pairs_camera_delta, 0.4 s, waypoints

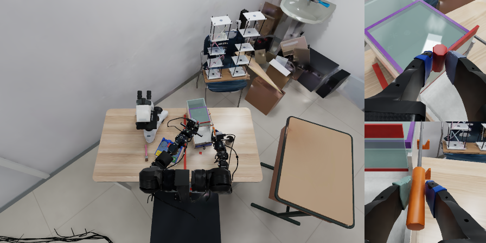R 222 62 1311, -16 -77 62, 99 -15 6, 14. L 103 9 1275, 55 -52 65, 81 50 -29, 14. Camera 1354, -2 -47 -88

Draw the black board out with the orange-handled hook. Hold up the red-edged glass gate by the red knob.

R: position x=+21 y=+87 z=-47 rotation rx=+0.0 ry=+0.2 rz=+0.2 grip=-14 | L: grip=-14
